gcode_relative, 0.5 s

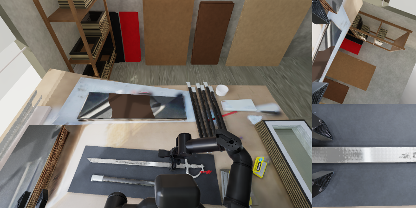R 364 -35 18, 1 14 -99, 100 -1 1, 61. L 99 600 401, 100 7 0, 6 -93 37, 103. Camera -45 55 1185, 65 3 -76, 5 -100 0

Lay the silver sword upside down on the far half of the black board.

T1 G91 G1 X-0.5 Y0.4 Z17.5 A0.0 B0.0 C0.0 S61.7
T2 G91 G1 X0.0 Y0.0 Z0.0 A0.0 B0.0 C0.0 S102.8
